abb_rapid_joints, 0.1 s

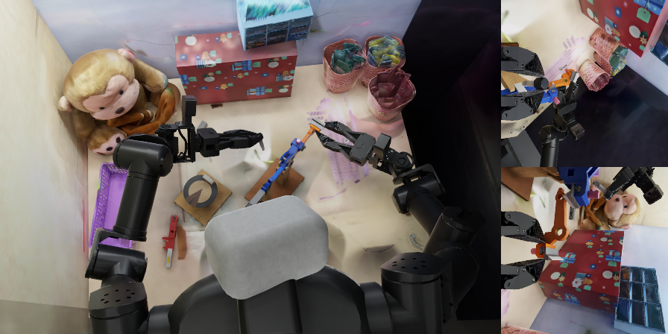R joints -31 -43 63 -47 -53 -44 39, 537 -236 119, 64 75 -17, 77 -63 14, 25. L joints -31 18 -21 -83 36 57 -50, 497 -31 200, 13 -95 -29, -71 -29 64, 20. Camera 6 15 1266, 35 -2 -93, -10 -99 -2
T_ROB_R: MoveAbsJ [-30.7,-42.5,62.5,-46.8,-52.9,-44.1,38.9], vmax, fine, tool0;
T_ROB_R: g_MoveTo 24.6;
T_ROB_L: MoveAbsJ [-30.9,18.1,-20.8,-83.2,36.1,56.9,-50.5], vmax, fine, tool0;
T_ROB_L: g_MoveTo 20.2;

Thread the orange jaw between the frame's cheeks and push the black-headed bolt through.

T_ROB_R: g_MoveTo 0.0;
T_ROB_L: MoveAbsJ [-28.4,14.5,-14.7,-81.9,40.6,60.9,-46.1], vmax, fine, tool0;
T_ROB_L: g_MoveTo 0.0;
